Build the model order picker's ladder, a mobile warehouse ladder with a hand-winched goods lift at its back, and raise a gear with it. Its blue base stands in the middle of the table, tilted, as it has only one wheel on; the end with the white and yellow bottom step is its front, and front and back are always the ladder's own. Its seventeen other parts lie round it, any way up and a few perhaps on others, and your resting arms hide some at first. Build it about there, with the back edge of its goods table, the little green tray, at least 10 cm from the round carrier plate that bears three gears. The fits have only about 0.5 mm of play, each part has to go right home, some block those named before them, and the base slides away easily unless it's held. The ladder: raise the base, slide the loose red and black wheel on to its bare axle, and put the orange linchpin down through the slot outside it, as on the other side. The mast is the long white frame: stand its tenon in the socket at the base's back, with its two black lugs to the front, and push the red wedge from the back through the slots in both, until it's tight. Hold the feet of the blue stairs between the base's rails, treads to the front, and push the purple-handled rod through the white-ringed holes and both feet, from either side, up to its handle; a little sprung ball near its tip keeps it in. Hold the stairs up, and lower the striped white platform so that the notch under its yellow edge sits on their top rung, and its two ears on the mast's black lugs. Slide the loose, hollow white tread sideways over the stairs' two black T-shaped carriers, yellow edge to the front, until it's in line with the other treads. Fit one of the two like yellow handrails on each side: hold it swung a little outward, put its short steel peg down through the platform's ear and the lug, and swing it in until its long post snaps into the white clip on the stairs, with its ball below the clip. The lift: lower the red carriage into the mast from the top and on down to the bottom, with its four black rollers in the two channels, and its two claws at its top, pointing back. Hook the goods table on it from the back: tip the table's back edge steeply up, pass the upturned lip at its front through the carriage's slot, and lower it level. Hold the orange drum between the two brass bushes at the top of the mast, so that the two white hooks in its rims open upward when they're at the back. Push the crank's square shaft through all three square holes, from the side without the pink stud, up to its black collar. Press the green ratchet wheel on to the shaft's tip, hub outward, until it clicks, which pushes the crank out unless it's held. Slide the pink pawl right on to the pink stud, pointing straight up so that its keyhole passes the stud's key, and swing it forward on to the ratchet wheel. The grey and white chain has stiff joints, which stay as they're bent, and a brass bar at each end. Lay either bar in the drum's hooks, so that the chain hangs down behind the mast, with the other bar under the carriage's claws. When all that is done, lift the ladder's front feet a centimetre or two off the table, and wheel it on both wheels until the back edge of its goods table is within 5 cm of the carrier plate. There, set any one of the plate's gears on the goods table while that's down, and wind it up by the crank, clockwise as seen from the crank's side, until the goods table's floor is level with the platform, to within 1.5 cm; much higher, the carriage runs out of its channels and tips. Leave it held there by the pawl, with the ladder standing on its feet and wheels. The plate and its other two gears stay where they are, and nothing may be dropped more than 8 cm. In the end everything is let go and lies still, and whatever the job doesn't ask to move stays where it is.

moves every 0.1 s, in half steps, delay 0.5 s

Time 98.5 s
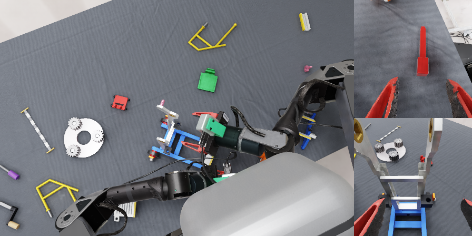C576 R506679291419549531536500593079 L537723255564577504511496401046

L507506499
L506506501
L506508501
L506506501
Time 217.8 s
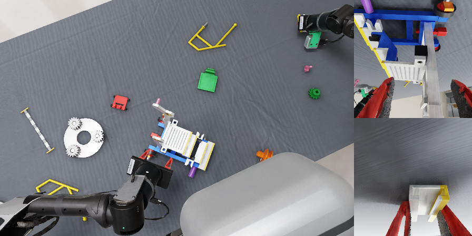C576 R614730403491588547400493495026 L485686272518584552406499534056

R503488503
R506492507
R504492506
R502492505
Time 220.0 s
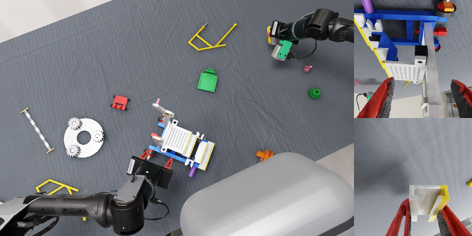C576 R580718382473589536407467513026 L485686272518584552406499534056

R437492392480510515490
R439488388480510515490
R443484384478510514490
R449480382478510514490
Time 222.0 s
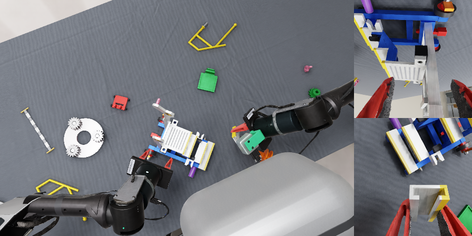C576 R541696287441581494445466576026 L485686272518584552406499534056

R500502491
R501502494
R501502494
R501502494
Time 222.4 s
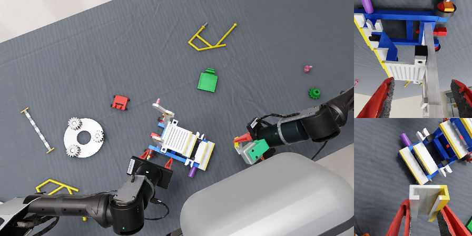C576 R542693281440579491447468579026 L485686272518584552406499534056

R501502494
R500500496
hold
L514498498502508501500
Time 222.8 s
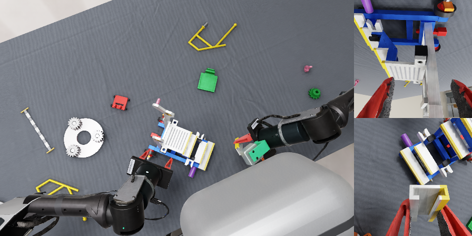C576 R542693280440579491447469579026 L485686272518584552406499534056

L542494495508524502500
L552492493511528501500
L535496492505514498500
L514502493
L505502498
hold
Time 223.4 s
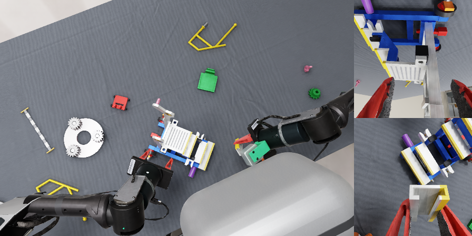C576 R542693280440579491447469579026 L487685272520583552408497540056

hold
hold
L513504500502506501500
L543506502511520501500
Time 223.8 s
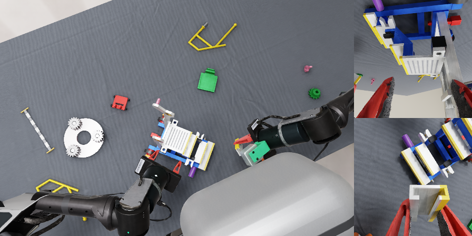C576 R542693280440579491447469579026 L492684271524581553411496546056

L587508502521538498500
L623508495528550497500
L647502486532554493500
L652492480535550490500
L639482476534542489500
L615478476527530490500
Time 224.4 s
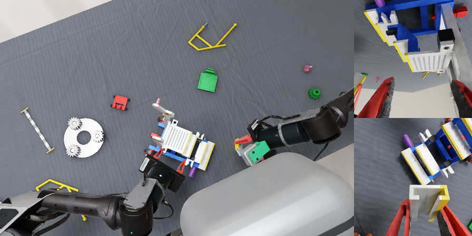C576 R542693280440579491447469579026 L499684273530577557418490557056

L574482483517518492500
L535494490505508494500
L511500496
hold
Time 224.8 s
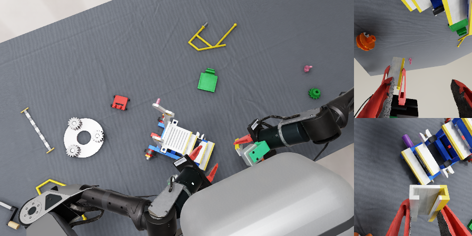C576 R542693280440579491447469579026 L525682271552559562441473576056

hold
hold
hold
hold
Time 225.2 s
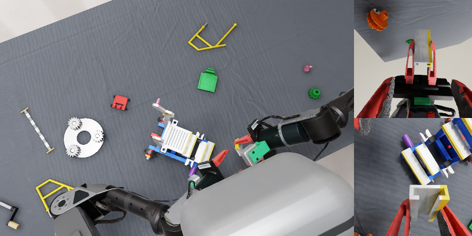C576 R542693280440579491447469579026 L535679268560552561446470579056

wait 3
L506506507500500500482
L509510513499500502482
L512510512499500502490
L513508510
L514506508
L512508508
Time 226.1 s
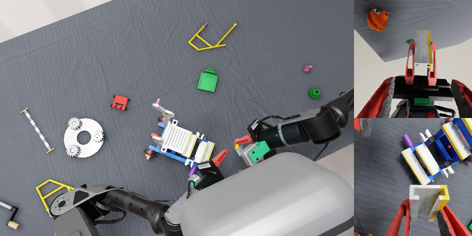C576 R542693280440579491447469579026 L535680269559552561446469579049

L512506508
L509504504
L509502504
L509502504
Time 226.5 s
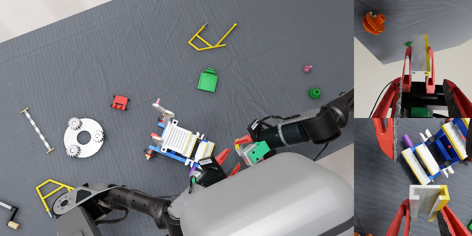C576 R542693280440579491447469579026 L536682272558554561446469578039

L509502504
L509504504
L507504503
L507502503
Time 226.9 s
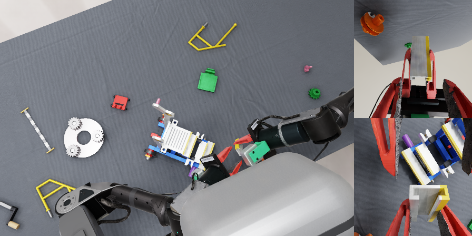C576 R542693280440579491447469579026 L537683273558554561446469578039

L507502503
L507500503
L505500502
L506500501
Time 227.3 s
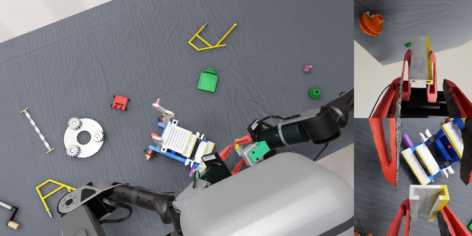C576 R542693280440579491447469579026 L538684274558554561446469578039

L505502502
L507502503
L507502503
L508500502
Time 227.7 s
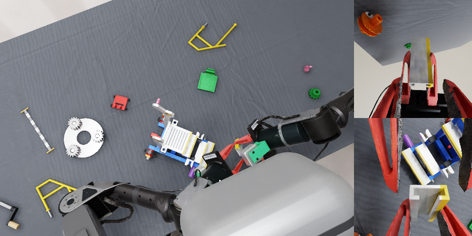C576 R542693280440579491447469579026 L539685275558554561446469578039

L506500501
L505500502
L505500502
L506500501
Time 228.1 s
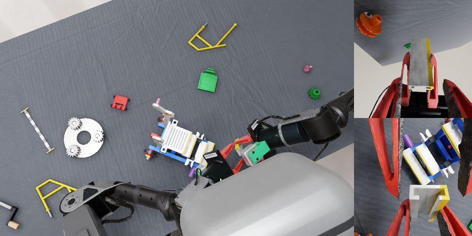C576 R542693280440579491447469579026 L539685276558554561446469578039

L504500500501500498462
L504500500501500498462
L502498501502500501476
L502498501502500501476
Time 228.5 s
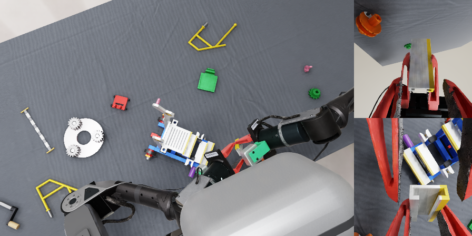C576 R542693280440579491447469579026 L540686276558554561446469578039

L502498501502500501476
hold
hold
hold
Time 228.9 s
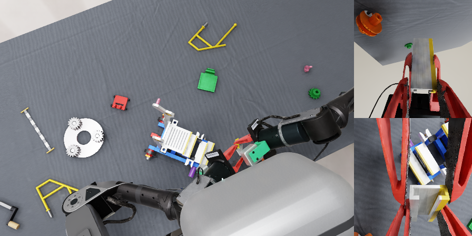C576 R542693280440579491447469579026 L541686276559553561446469579026

hold
R501500498499500502514 L497498501496494494490
R500500500499500502507 L493500501490488489490
R501500498498500499505 L481502498485484484490
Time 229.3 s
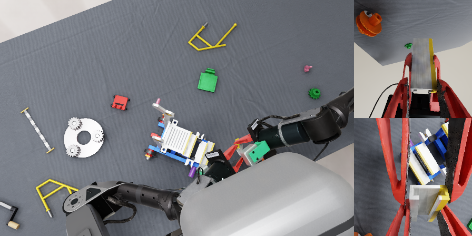C576 R542693280440579491447469578026 L541686276558553561446469578026

L471506491485484484490
L466508493486484487490
R505496502 L460510495487484490490
R507490503 L459510494487486490490
R512486503 L456512495489486491490
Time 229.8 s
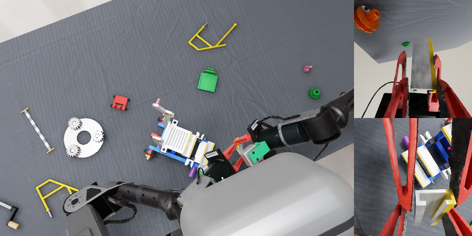C576 R542693279439579490447469579033 L540685276558552562440476576026

R509484504 L460510491489488491490
R509486504 L467508489489490491490
R509482504 L470506488489490491490
R513480506 L468506488489490491490
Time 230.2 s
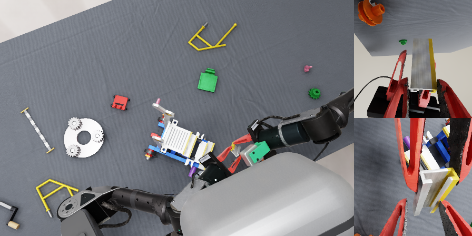C576 R543693279440579489446471579033 L535686275557551564431489571026

R515478507 L466508487489490491490
R515478507503502503500 L464508488489488491490
R513480506 L466508489489488491490
R511490505501506503500 L467508485488490488490
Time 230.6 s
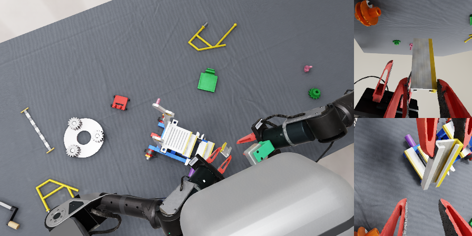C576 R545691280441580489447471579033 L529686274556551565425497566026

R505498504501508503500 L467508485488488488490
R503502503500510504500 L463508485488486488490
R503504499500510504500 L467508485486486487490
R498512499498516508500 L465510484485484484490
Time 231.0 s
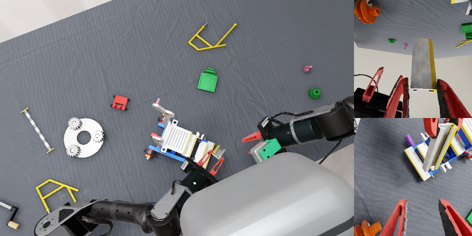C576 R548687280440579490447470579033 L524687273555551566421506561026

R491522500497520512500 L468510483486484483490
R492526498495520511500 L469512481483484484490
R488526497495518511500 L473514483483484484490
R486526498495518511500 L475510487486484483490
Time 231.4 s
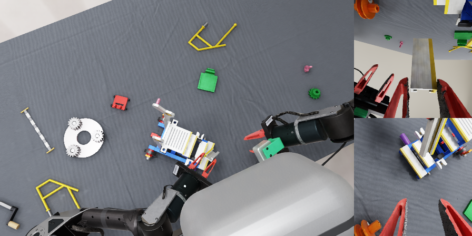C576 R548687281437578495454468583033 L518687271554551567417518553026

R484528497494518513500 L478512486486484483490
R488518497497510507500 L485510489489490491490
R490520493494510508500 L488512488488490488490
R482520496493516515500 L488510488486486483490
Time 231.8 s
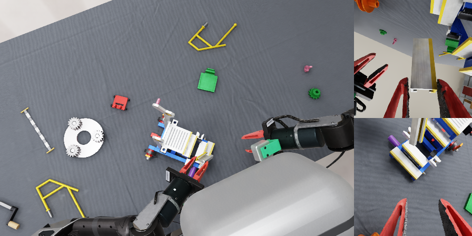C576 R546691282431572504470466589033 L513688269552550569415532542026

R483528494493518515500 L484514486484482482490
R483526490493518515500 L489514486484482482490
R483526488491518516500 L491514487484484482490
R482526487491516516500 L491514487484486482490
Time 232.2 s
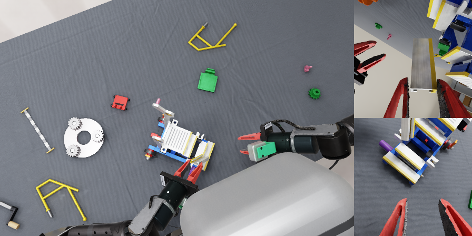C576 R544695282426567509482467593033 L510689268551550570415543532026

R484526486493514515500 L490514489486484483490
R484524482493514516500 L492514490486484483490
R484526482490516517500 L494516489484484482490
R489518486493508510500 L495512491488490488490
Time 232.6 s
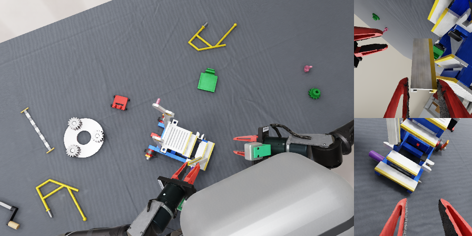C576 R541699282421559517499470595033 L508691266549550572419556517026

R488516483496506509500 L495512491489490491490
R487516485496510514500 L495512491489488486490
R486524478493512516500 L495514491488486483490
R487520481492508512500 L495514491489488486490
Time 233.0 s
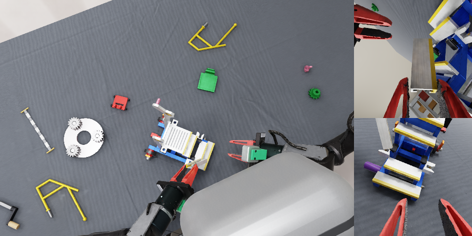C576 R538704280417551524514476596033 L507692265548549573425567504026

R486518478493506510500 L495514491490490489490
R485516480496508514500 L495512491488490488490
R485520475493508515500 L497512492488488488490
R485520475493506515500 L496512494490488489490
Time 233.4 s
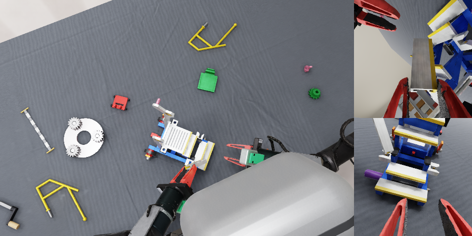C576 R536707277415544529522481596033 L507693265546549574432573495026

R487514481495504511500 L499512493492492490490
R486514483497504507500 L499512493492492490490
R483512484496502509500 L499510493492492490490
R483512484496502509500 L499510493491492491490
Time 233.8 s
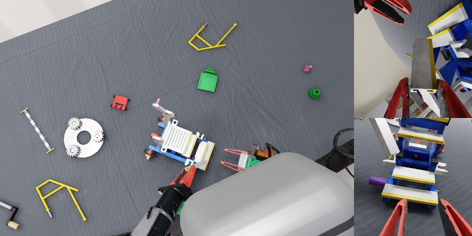C576 R534710274413538532529487595033 L506695264545550574438577486026

R486510487497502507500 L498510495493492492490
R486510487498502505500 L498508495493492492490
R488508488499502506500 L499508493493494492490
R488508488498502505500 L501508494494496493490
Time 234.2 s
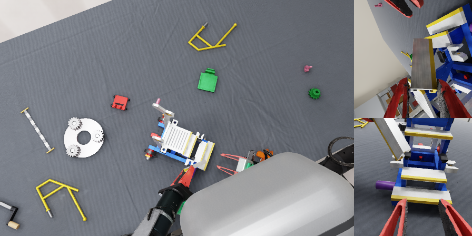C576 R531713271412533534533493594033 L506696263544549575445581479026

R490508489498500505500 L500508496494496493490
R492504494 L500508496494496495490
R493504497 L498506495495496496490
R490502498 L498506495494496493490
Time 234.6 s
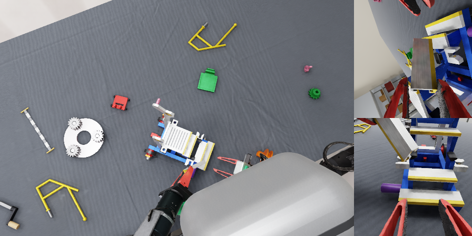C576 R529715269411529535535496593033 L505697263542550576450582474026

R489502499 L499506493494496493490
R489502499499500502500 L498508495494496495490
R491504500 L500508496494496495490
R491502500 L500508496495496496490
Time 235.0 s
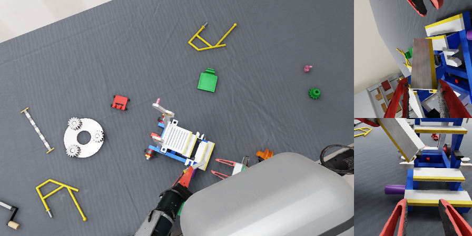C576 R528716268410528535536498593033 L505697263542550576453583471026

R491502500501500503500 L498508495495496496490
R492500503 L498508495494496495490
R492500503 L498506495495496496490
R490500502 L498506495495496498490
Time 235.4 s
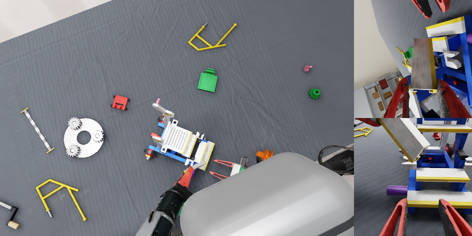C576 R526717267410528535536499593033 L506698263542550576456584469026

R490500502501500503500 L500508496495496496490
R490500502 L502506496495498496490
R493500501 L501506494495498496490
R490498502 L500504496495496496490
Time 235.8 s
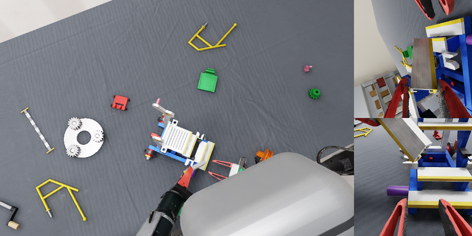C576 R526717267410527535536499593033 L505698263542549576459585467026

R492498503501500503500 L499504497495496496490
R490500502 L499502497497496497490
R492500503 L500502500
R493498501
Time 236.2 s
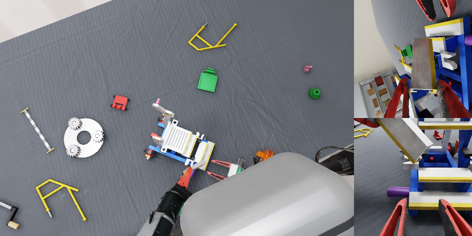C576 R525718267410527535536500593033 L505699262541550576461585465026

R495498502
R497498503
R497498503
R497498503
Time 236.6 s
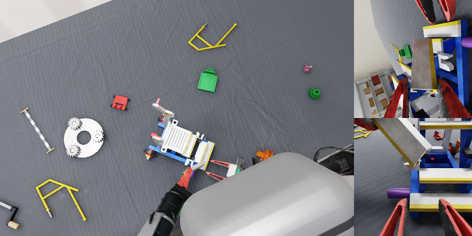C576 R524718267410526535536500593033 L505699262540551576463585463026

R497498503
hold
hold
hold
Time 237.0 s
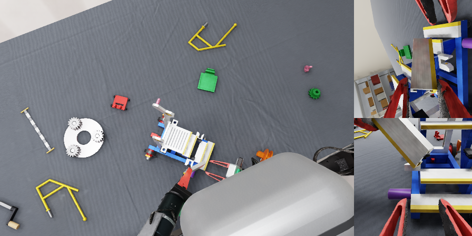C576 R524718267410526535536500593033 L505699262540551576464585462026

L500506496493490486490
L499510493487480474490
L500516491486476474490
L501516489485476475490
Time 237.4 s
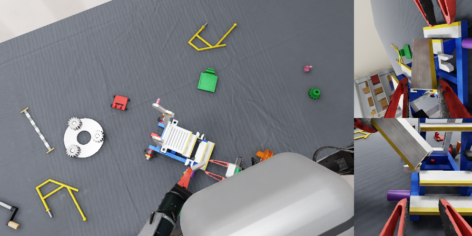C576 R523718267410526535536500593033 L505699262540551576464585462026

L503514488484478473490
L505512489485478471490
L502512492486476474490
L502512490487476474490
L505512489488476473490
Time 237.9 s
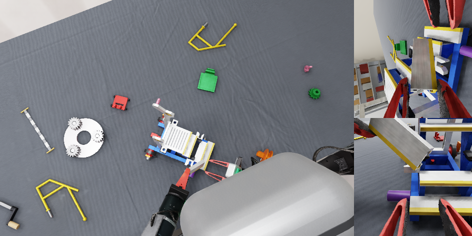C576 R523718267410526535536500593033 L505701261537551578487586450026

L503514488487476472490
L503512488487476472490
L502510490488476473490
L505510489488476473490
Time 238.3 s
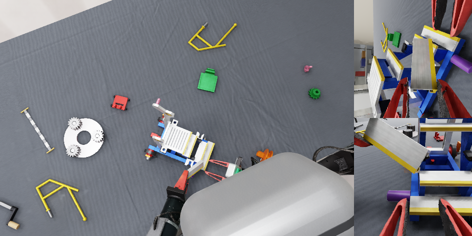C576 R523718267410526535536500593033 L505703259533551579514580442026

L503510488488476473490
L505508489489476471490
L502508490490478473490
L503506493494488484490
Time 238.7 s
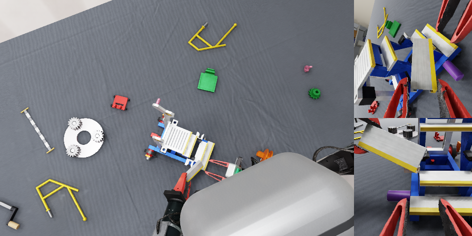C576 R523718267410526535536500593033 L505705257529552580541569441026

L502506495493486486490
L501504494491482481490
L502502495495486482490
L502502495497486483490
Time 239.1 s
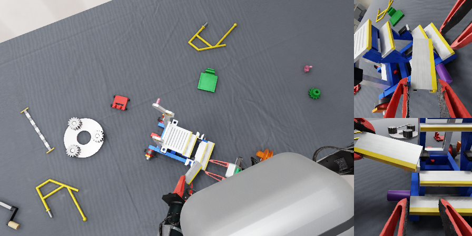C576 R523718267410526535536500593033 L505706256526552581565553445026

L501504494495484482490
L502506492492484483490
L502504496495492491490
L503502497496492489490
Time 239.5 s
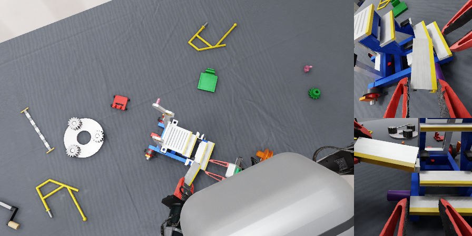C576 R523718267410526535536500593033 L505707255523553582576543451026

L502502496497486483490
L500502496495484482490
L502504495496490489490
L502502496496488485490
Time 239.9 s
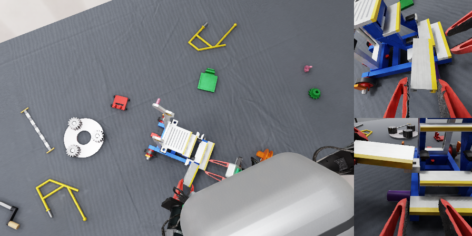C576 R523718267410526535536500593033 L505708254520554582584533458026

L502502496494480475490
L501502498496484485490
L504500500498490490490
L505500502496492489490
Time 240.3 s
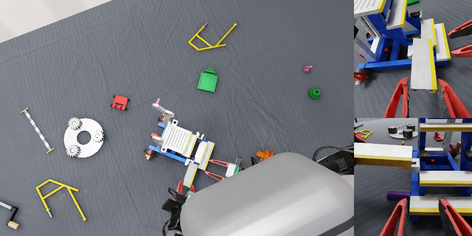C576 R523718267410526535536500593033 L505708253518554582591523465026

L503500503496490489490
L504498506499490488490
L504498506500494491490
hold
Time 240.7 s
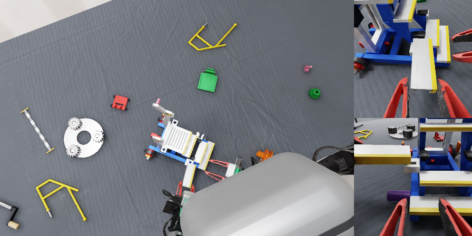C576 R523718267410526535536500593033 L505708253516554583596510475026

hold
hold
hold
R492502503498500499486
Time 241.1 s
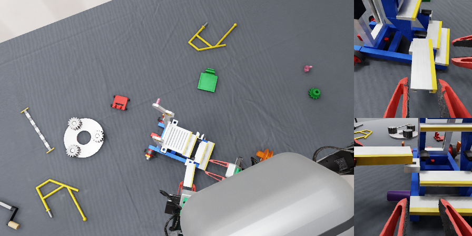C576 R523718267410526535536500593033 L506709253514555582598502482026

R484506506498500499486
R481504507500500500492
R483504508
R486506507
R486506507
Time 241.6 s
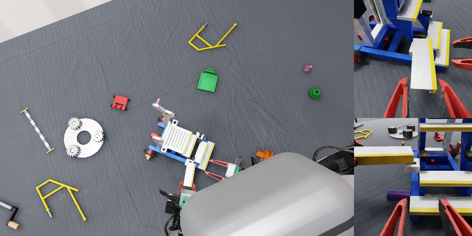C576 R523718267410526535536500593027 L506709253514555582598502482026

R487504505
R490502502
R492502503
R492504503
